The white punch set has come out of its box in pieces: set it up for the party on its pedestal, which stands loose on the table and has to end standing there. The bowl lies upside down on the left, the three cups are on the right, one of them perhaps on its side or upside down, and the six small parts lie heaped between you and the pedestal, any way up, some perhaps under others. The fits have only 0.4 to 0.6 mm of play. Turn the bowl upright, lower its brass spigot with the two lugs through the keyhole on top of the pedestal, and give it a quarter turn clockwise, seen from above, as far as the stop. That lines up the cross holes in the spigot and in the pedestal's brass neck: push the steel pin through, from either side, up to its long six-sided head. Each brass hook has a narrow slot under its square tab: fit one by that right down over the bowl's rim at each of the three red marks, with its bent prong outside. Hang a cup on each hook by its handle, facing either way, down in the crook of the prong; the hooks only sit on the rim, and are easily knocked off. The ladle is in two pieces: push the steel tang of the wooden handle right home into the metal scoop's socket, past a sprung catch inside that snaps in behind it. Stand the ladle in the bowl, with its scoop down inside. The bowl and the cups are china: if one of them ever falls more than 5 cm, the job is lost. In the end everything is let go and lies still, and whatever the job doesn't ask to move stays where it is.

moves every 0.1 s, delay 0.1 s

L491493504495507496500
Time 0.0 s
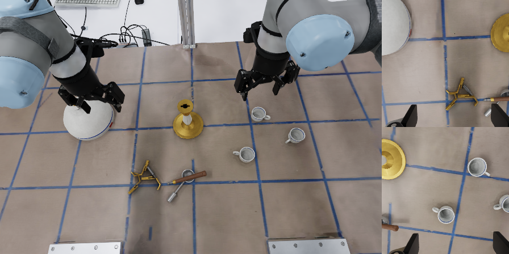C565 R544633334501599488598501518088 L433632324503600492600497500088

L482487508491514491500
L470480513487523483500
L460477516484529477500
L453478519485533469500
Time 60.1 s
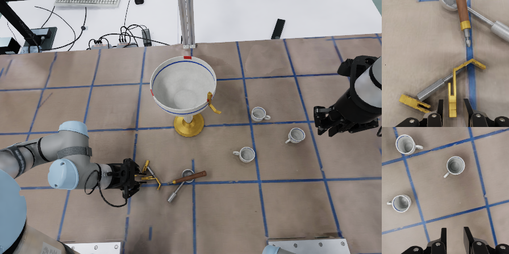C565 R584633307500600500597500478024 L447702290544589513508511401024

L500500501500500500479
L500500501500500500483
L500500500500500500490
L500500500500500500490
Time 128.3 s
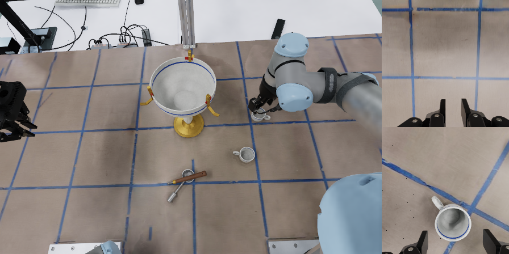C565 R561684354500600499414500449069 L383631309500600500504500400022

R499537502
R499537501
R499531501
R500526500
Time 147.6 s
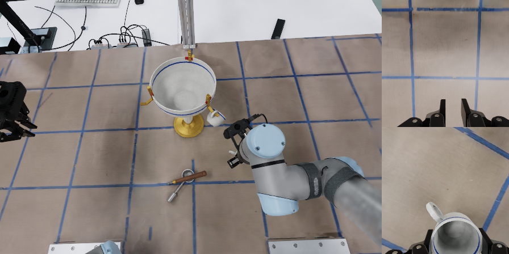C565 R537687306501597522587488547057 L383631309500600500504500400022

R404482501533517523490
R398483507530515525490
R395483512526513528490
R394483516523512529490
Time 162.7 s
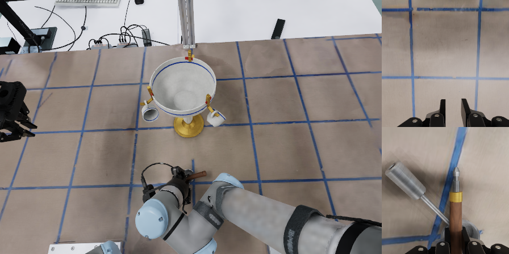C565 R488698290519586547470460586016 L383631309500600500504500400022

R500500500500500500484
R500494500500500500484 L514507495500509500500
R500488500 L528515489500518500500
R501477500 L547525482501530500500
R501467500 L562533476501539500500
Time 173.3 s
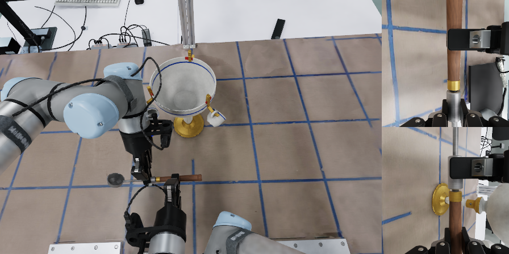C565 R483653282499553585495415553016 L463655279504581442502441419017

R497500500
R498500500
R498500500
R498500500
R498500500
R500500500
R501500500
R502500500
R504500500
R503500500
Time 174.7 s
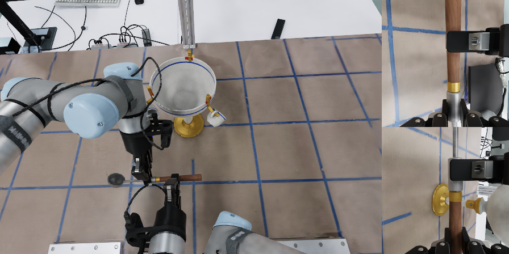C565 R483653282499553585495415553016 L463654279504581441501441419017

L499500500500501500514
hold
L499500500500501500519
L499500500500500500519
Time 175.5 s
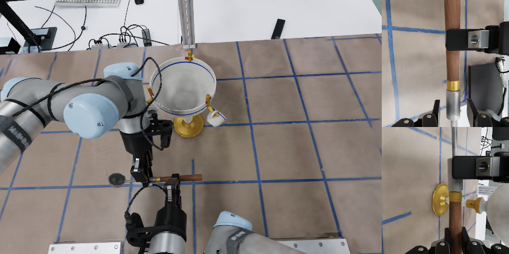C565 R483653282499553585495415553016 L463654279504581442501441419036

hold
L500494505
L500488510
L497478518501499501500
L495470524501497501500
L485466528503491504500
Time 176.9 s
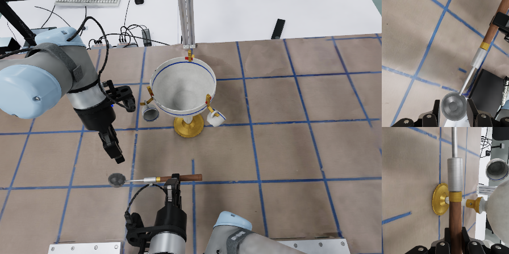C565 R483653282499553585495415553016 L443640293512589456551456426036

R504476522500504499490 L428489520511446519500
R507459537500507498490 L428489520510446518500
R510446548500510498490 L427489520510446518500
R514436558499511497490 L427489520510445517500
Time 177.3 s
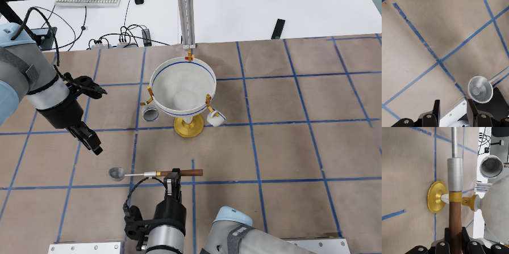C565 R484649286502553585496416553016 L426637298513594470584473453036

R517430563499512496490 L426489521510445516500
R519426567498512496490 L426488521510445516500
R520425569498511495490 L425488521510445515500
R521425570497511494490 L427488520510447514500
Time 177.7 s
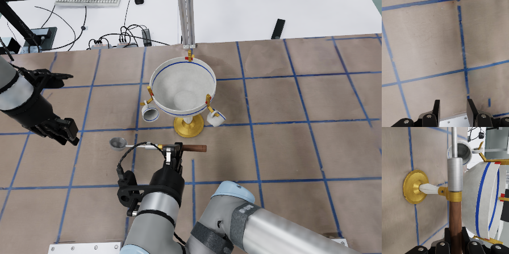C565 R487633301512554583498416554016 L409634303511598483599488494036

R522425571497510494490 L428489519510448513500
R524426572496509492490 L436490516510454511500
R526426572495508491490 L444491514509460509500
R529430573492506488490 L460494509506472506500
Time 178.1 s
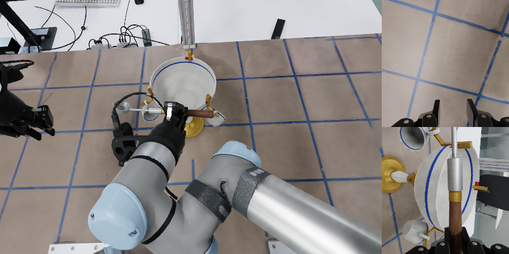C565 R492615318522555581499418557016 L392632307504600495594498535036

R532434573490504485490 L474496506504482504500
R538445572485499480490 L486498503502490502500
R542455572481495476490 L493499502501495501500
R546475568475489471490 L497499501
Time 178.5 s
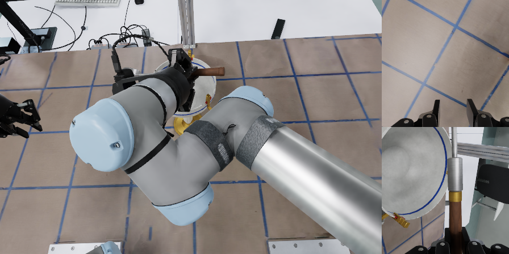C565 R500599336532558575491423563016 L384631309501600499585500552036

R547492564471484468490
R543513556469481469490
R538530549468479470490
R528544537473482476490
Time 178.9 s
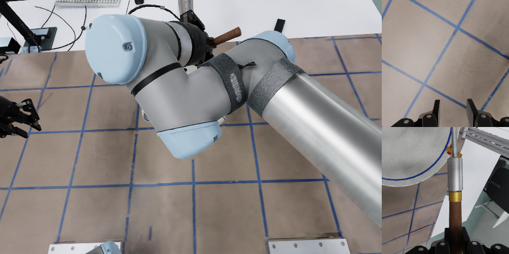C565 R510596351539564566466444575016 L384630309501600500585500553036

R520554527478485482490
R513558517485489488490
R507560510491493493490
R504555505495496496490
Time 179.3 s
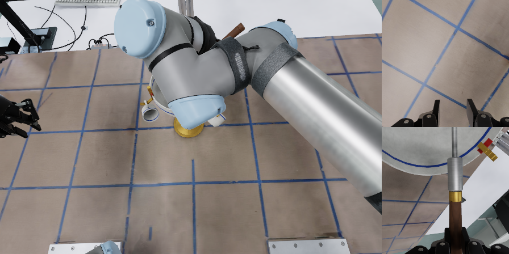C565 R516607358542569558448466578016 L384630309500600500584500553036

R502550503497498498490
R501541501
R501534501
R500526500
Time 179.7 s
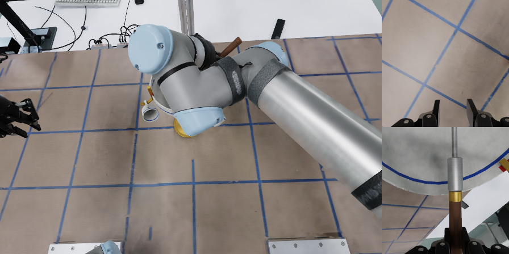C565 R517619359543570557445470578016 L384630309500600500585500553036

R500520500
R500514500
R500509500
R500505500
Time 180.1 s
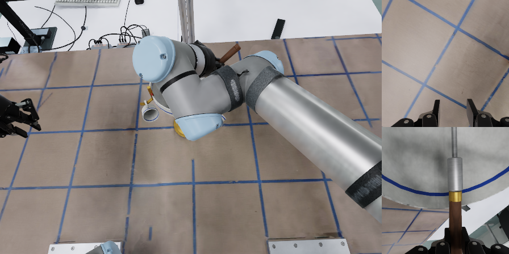C565 R517624359543570557445470578016 L384630309500600500585500553036

R500503500
R499502501
hold
hold
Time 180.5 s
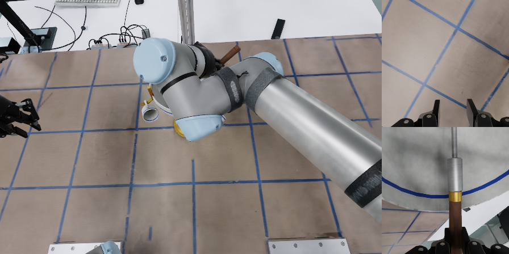C565 R517625359543570557445471578016 L384630309500600500585500553036

hold
hold
R500499500501500500514
hold
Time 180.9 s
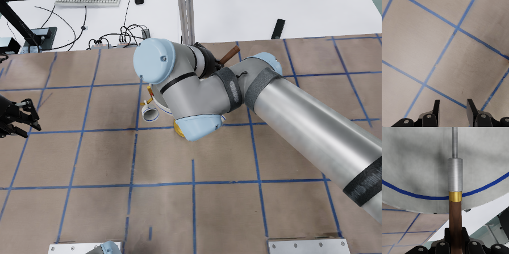C565 R517625359543570557445471578016 L384630309500600500585500553036

R500499500501500500518
R501500499500500500518
R500500499500500500512
hold
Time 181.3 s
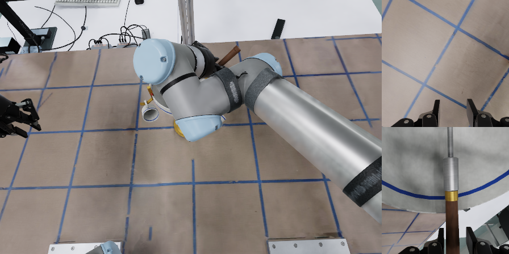C565 R517625360543570557445470578032 L384630309501600500585500553036

hold
hold
hold
hold
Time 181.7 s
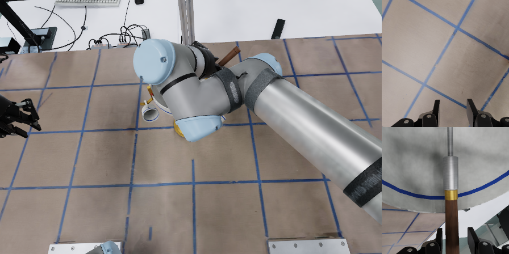C565 R517625359543570557445470578034 L384630309501600500585500553036

hold
hold
hold
hold
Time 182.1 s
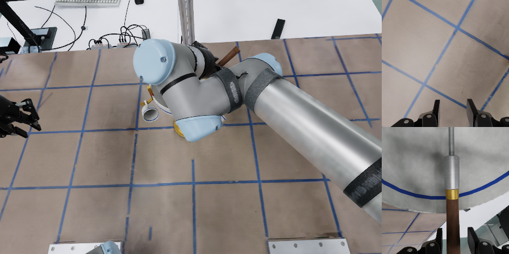C565 R517625359543570557445470578034 L384630309501600500585500553036

hold
hold
hold
hold
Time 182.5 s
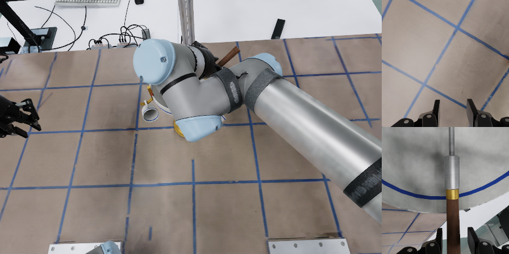C565 R517625359543570557445470578034 L384630309501600500585500553036

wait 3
R498496497
R495492493
R491484486
R489477480500501501500
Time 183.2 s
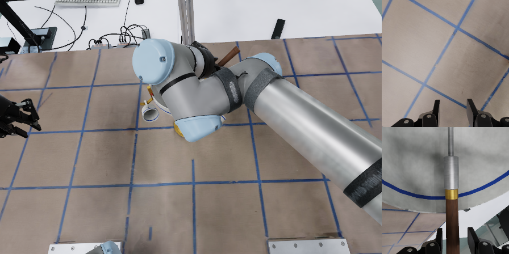C565 R516625359543570557445470578034 L384630309501600500585500553036

R494475472500505505500
R501475467500509508500
R519483461500518515500
R535492458500525521500
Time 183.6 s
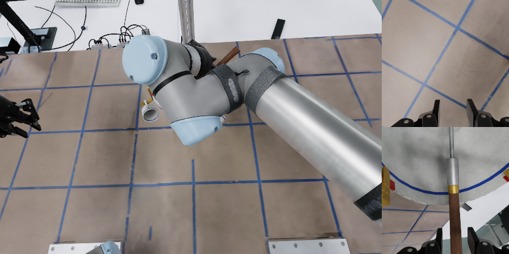C565 R515619353542572556449468580034 L384630309501600500585500553036

R550502455500534526500
R562510454500540530500
R567515453500545531500
R569517453500548531500
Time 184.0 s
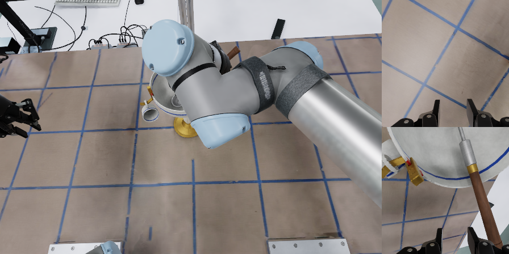C565 R525618343540580545477461589034 L384630309501600500585500553036

R569518454500550529500
R568518455499552528500
R566518456499553526500
R564518457499554525500
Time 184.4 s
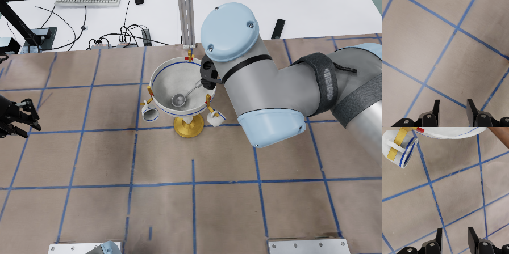C565 R542622333534589530524461589034 L384630309501600500585500553036

R562517459499555523500
R560516460499555522500
R558516461499555521500
R556515462499556520500
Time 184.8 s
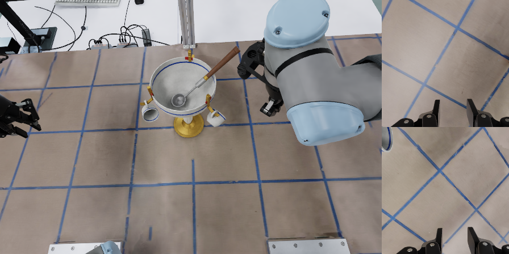C565 R557626323525595516568471568034 L384630309501600500585500553036

R554515463499556519500
R553514465499556518500
R550513467499555517500
R547513468498553516500
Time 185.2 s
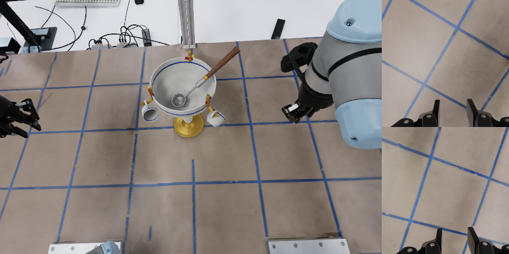C565 R570629315514599506594485530034 L384630309501600500585500553036

R540511472498547514500
R534510476499541512500
R523507483499529508500
R515505489499519505500
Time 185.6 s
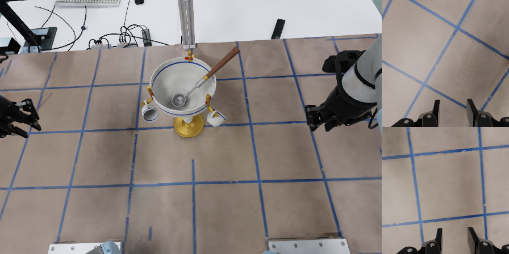C565 R581632309503600501599497490034 L384630309501600500585500553036

R508503494499510503500
R504502496500505502500
R501501498
R500501498
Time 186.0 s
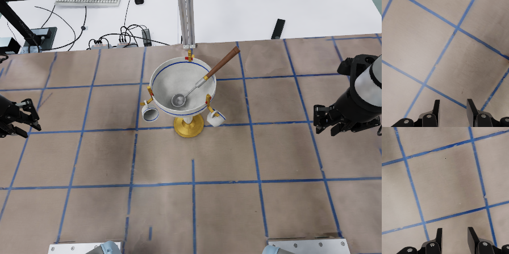C565 R584633307500600500598500478034 L384630309501600500585500553036

hold
hold
hold
hold
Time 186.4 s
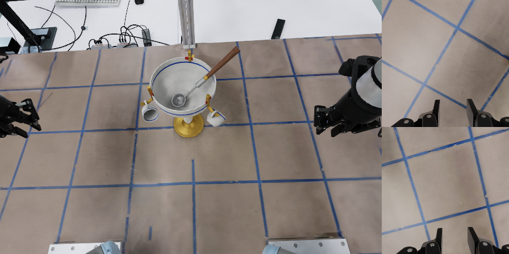C565 R584633307500600501597501477034 L384630309501600500585500553036

hold
hold
hold
hold
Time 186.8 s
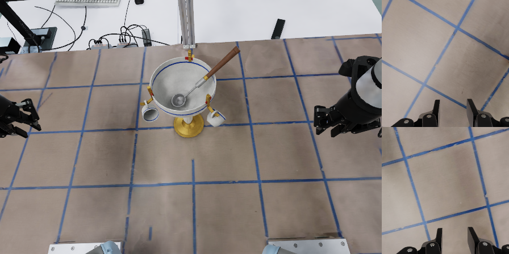C565 R584633306499600501597501477034 L384630309501600500585500553036

hold
hold
hold
hold
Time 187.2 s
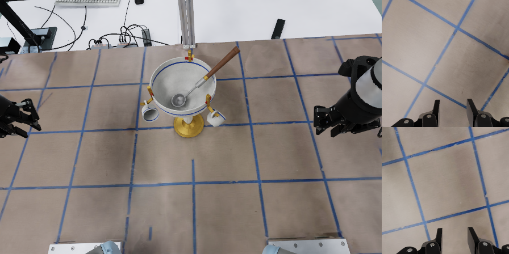C565 R583633306500600501597501478034 L384630309501600500585500553036

hold
hold
hold
hold
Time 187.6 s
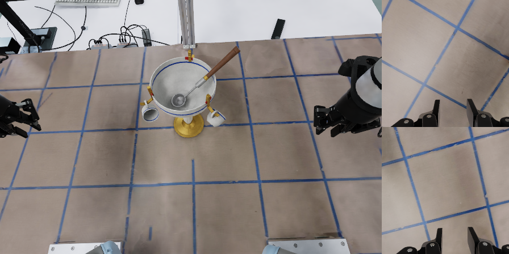C565 R584633307500600501597500478034 L384630309501600500585500553036

done
